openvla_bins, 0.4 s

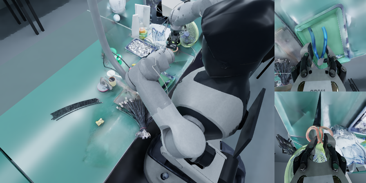R 261 -331 1275, 0 57 82, -91 -34 24, 18. L 104 -105 1163, -17 29 94, 85 -43 29, 43. Camera 950, -1 -56 -83

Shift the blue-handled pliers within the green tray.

128 128 128 128 128 128 0 121 129 127 128 114 109 40
